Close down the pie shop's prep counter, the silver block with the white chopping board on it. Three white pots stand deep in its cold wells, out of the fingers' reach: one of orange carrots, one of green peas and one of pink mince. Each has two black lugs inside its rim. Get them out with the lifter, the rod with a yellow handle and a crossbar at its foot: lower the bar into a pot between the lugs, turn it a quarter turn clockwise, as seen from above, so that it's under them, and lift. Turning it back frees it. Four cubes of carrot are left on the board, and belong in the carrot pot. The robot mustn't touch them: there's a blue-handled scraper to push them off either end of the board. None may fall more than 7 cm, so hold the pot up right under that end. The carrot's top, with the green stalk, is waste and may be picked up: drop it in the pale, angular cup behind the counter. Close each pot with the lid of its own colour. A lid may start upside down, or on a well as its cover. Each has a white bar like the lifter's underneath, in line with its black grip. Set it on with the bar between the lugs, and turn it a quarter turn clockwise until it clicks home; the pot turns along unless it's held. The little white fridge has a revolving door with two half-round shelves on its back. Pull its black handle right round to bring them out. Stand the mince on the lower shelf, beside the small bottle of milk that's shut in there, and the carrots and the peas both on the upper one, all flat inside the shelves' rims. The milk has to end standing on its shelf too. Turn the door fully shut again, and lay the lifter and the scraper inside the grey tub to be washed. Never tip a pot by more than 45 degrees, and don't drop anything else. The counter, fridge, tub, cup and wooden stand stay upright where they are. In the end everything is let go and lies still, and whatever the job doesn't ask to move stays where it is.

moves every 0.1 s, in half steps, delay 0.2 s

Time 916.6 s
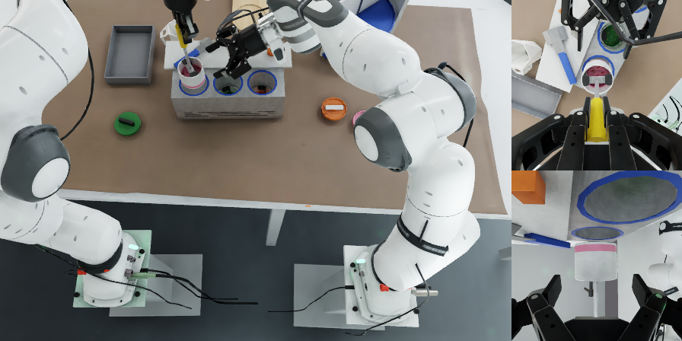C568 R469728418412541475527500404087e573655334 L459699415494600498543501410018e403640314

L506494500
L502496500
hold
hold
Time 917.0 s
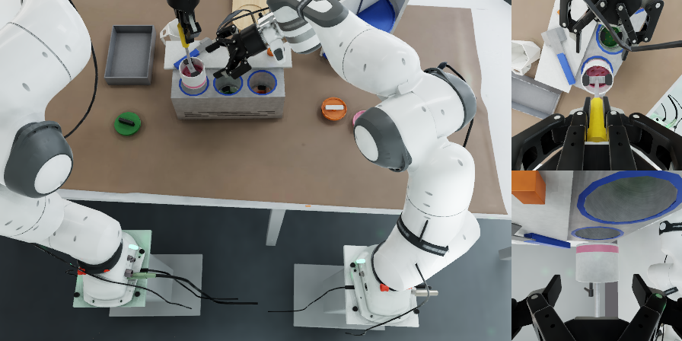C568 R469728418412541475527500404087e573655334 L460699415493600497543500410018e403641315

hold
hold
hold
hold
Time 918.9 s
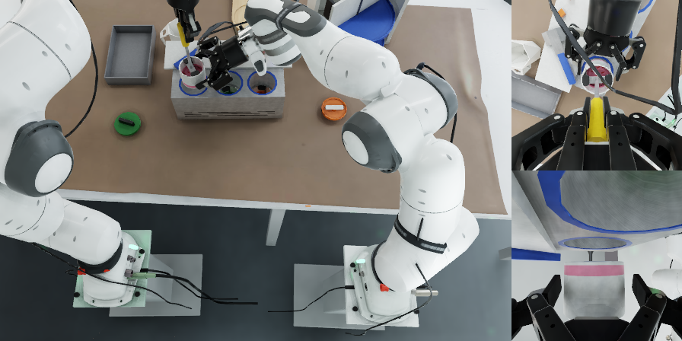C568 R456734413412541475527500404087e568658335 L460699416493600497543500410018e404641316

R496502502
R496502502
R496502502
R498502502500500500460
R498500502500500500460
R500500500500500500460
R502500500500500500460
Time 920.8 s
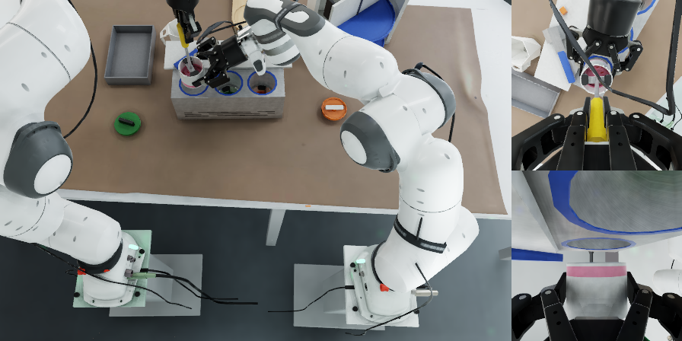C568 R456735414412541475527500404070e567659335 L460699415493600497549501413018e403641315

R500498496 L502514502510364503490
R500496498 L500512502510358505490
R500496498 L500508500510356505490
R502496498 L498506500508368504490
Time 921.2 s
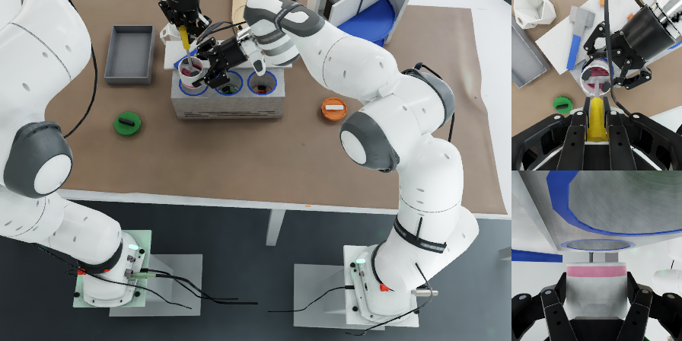C568 R455735414412541475527500404070e567659335 L460700416493600497590505457018e403641315

R502496498 L498504502508380504490
R502496498 L498504502506412504490
R502496498 L498504500504438502490
R502496498 L498498500502464502490
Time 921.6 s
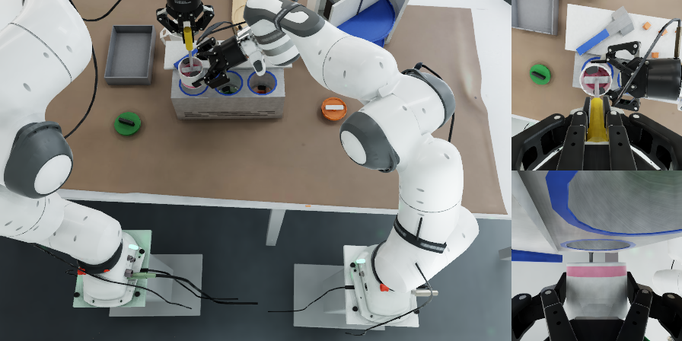C568 R455735414412541475527500404070e567659335 L461700416493600497597507522018e403641315

R502496498 L498492500500480502490
R502496498 L500476500500488502490
R502496498 L500462500500492502490
L500442498498492502490
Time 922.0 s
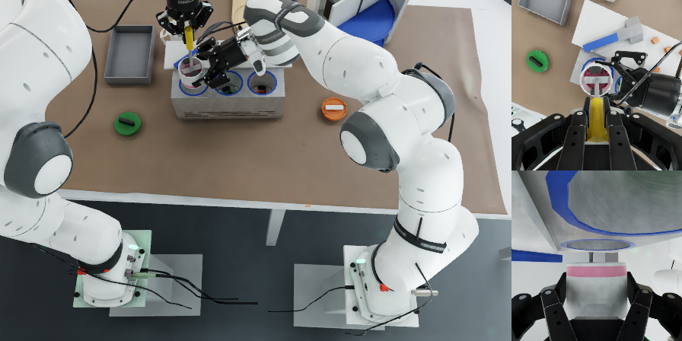C568 R455735414412541475527500404070e567659335 L460700416493600497592507539018e403641315

L500430500498494502490
L500434502498494502490
L500444504498494502490
R507494488 L502468506496494502490
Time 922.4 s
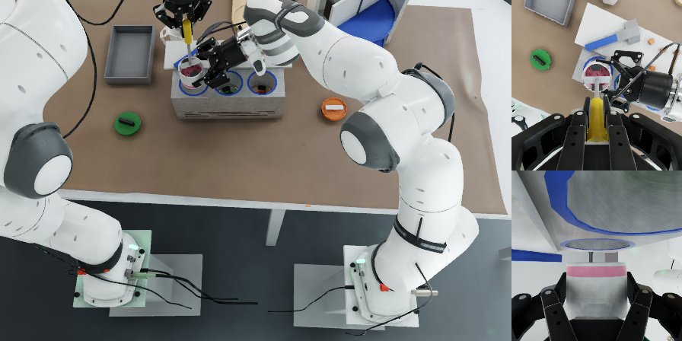C568 R455735414412540475527500404070e567659335 L460692415494600498591506540018e403641315

R511492475 L502486508496494502490
R527488438 L502498508496494504490
R539484406 L504504508494494504490
R549492375 L504504508494494504490
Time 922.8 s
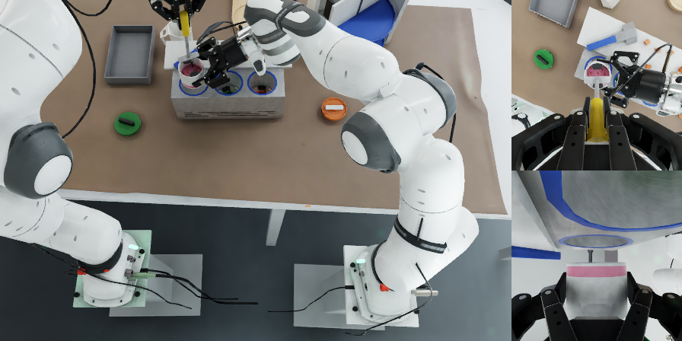C568 R456734413412540475528500404070e568657334 L460686415494600499591505540018e403641315

R556500359 L505504510496496504490
R562522352 L509512510498496498490
R564540350502506496490 L514518507500498492490
R564556354502506496490 L528542500503500482490
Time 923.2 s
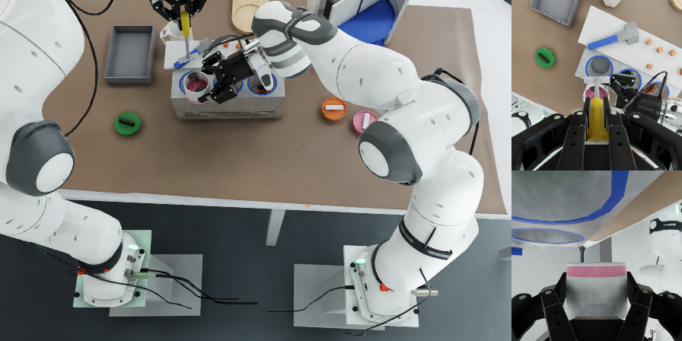C568 R461732397412539473529499404070e573650325 L460687415493600498591507541018e404641316

R562566358502506496490 L544560494504502470490
R559574369 L559590483506502458490
R557580375 L559608473507504450490
R550582391 L542602468509504453490
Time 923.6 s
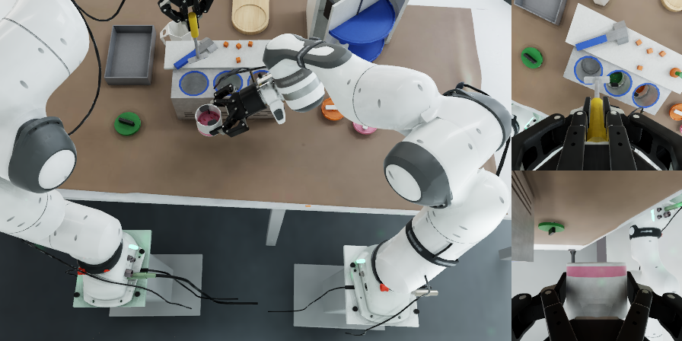C568 R470740375412539473528498404070e580643314 L466693418501600499591499542018e404641317

R545582401 L522590465510502461490
R537580416 L502562466509502473490
R532578426 L494538470507502482490
R523560447 L491514476505502488490
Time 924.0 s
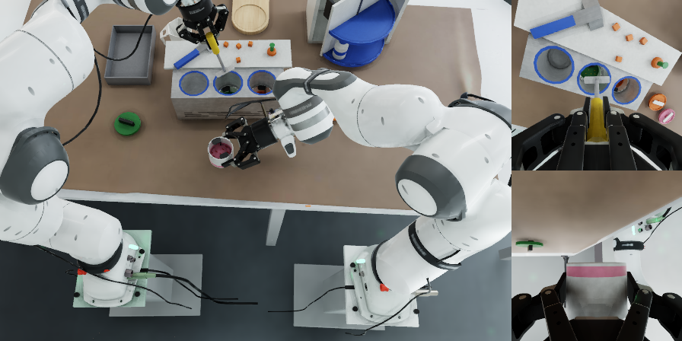C568 R477753358412539474528497404070e582641309 L476708417521598501589480540018e402640312

R516546463 L491502480503500490490
R505528484 L493496484503500490490
R498518494 L493496484503500490490
R494512500 L493496484503500490490
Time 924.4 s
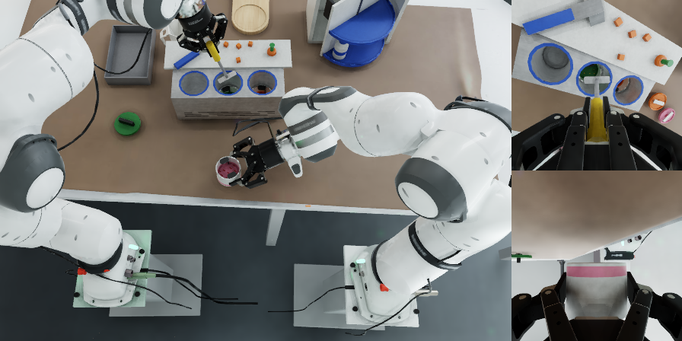C568 R481762349412539474527498404070e581641308 L475712416524597502589478540018e401640309

R492510502 L493498484504502492490
R492510502 L491498484502502494490
R492510502 L493502486
R494508500 L499502490
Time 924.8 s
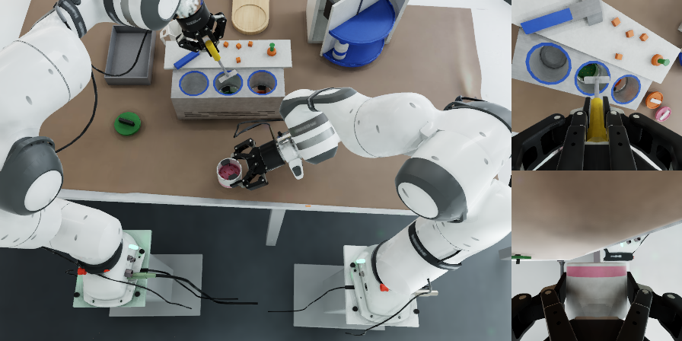C568 R482763349412540475527498404070e581641308 L475711415526596503588475540018e401639307

R494506502 L504504496
R496504502 L506504500
R496504504 L506502504
R496502504 L504502504
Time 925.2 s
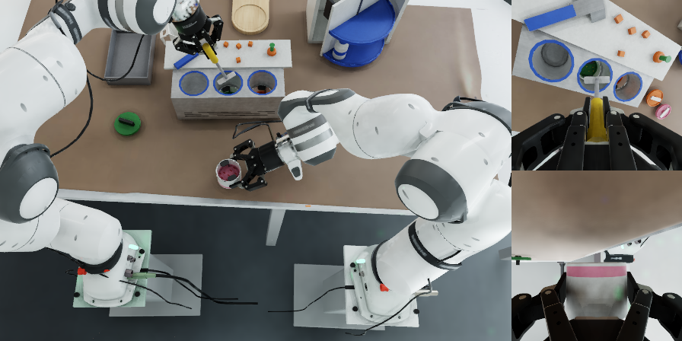C568 R481763348412541475527499404070e581641308 L474711413528596504588473539018e400639305

R496502504 L502502506
R498502504 L502502506
L502502506
L504502506
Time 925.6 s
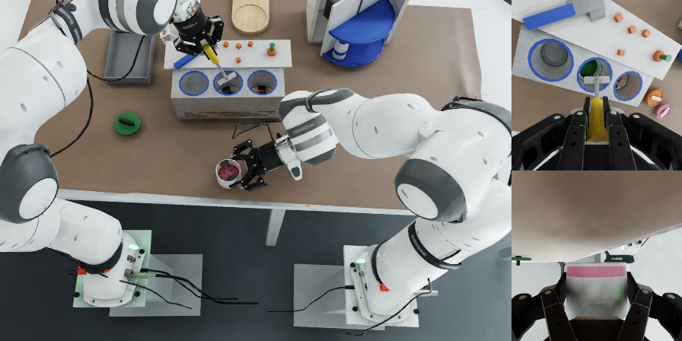C568 R481764348412541475527499404070e581641308 L474711413528596503588473539018e400639305

L504502504
L504500504
L504498504
L502496504
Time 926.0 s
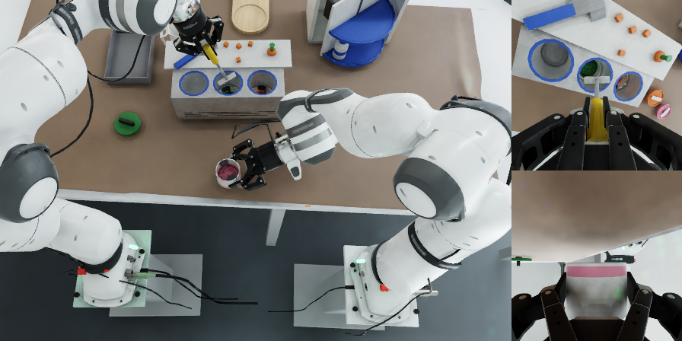C568 R481764349412541475527499404070e580642309 L474712413528596503588473539018e400639305

L502496504
hold
hold
hold
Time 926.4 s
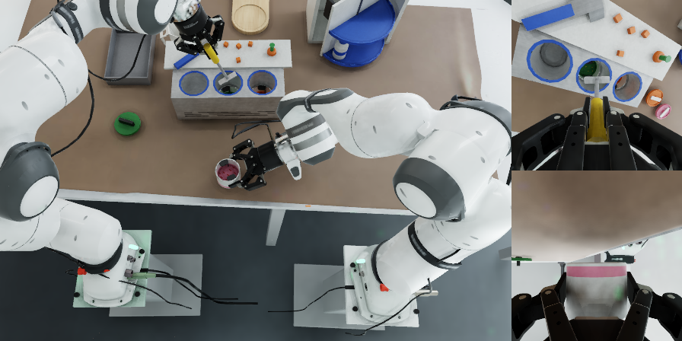C568 R481764349412541475527499404070e580642309 L475712414528596503588473539018e400639305

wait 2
R500504500 L498506498
R500510500 L498512498
R500522500 L498528498
R500534500 L498544496
R500538502 L500558498502502500490
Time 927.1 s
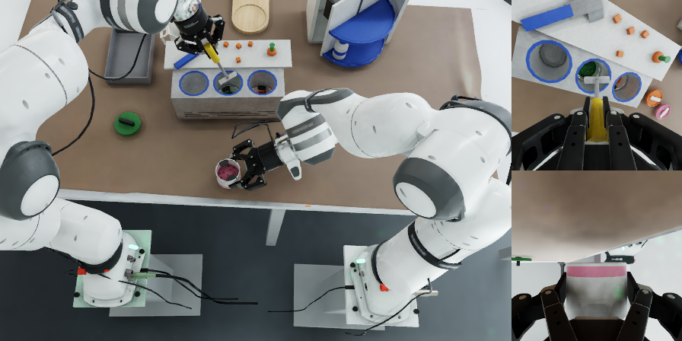C568 R481764349412541475527499404070e580642309 L475712414528596503588473539018e400639306

R498538502 L502566498
R496528504 L508568498
R496520504 L512566499
R496508504 L512564499
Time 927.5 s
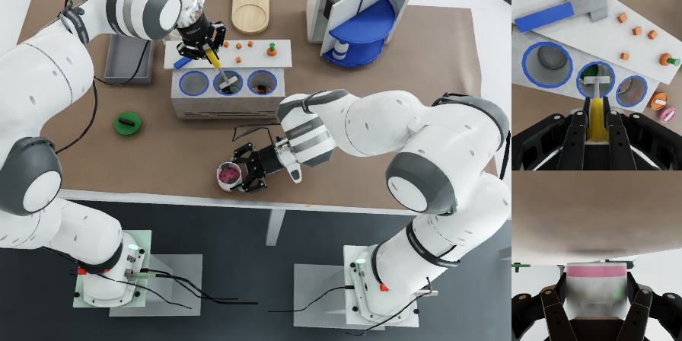C568 R481769348413542475527499404070e578643312 L475718415527596502588474539018e401639308

R496502504 L510562497
R496500504498500502517 L502552494
R498500504498500502517 L493544490
R498500502498500502517 L483530487
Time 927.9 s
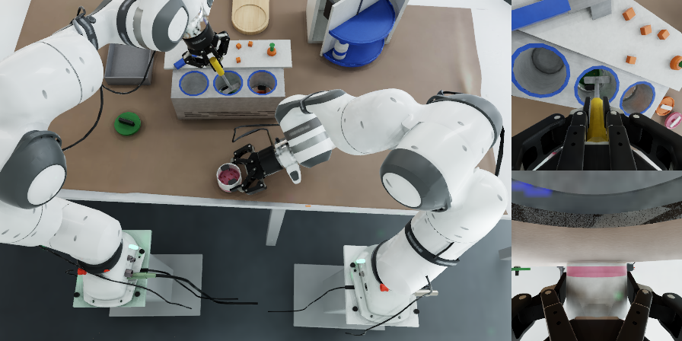C568 R481771348413542475527499404070e577644314 L477728415527596502589474539018e402640311

R498500502498500502514 L475522483
L477516485502500502490
L477514487
R506498502 L487512491500500508490
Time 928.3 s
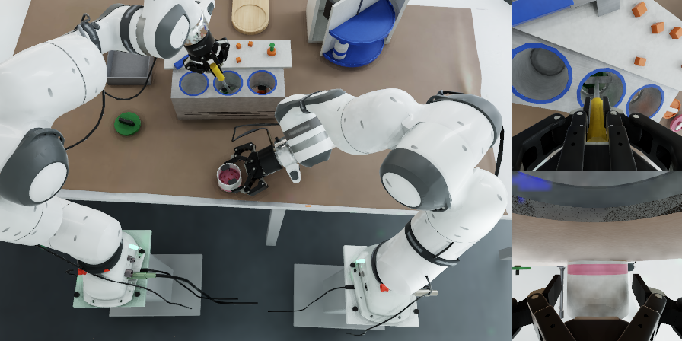C568 R481771349412542475527499404087e577644314 L476733415527596502589474538018e402640312

R512494503 L496514496499500514490
R531482508 L506512498499500520490
R545470510 L514510501497498526490
R558460507 L520506505499496524490
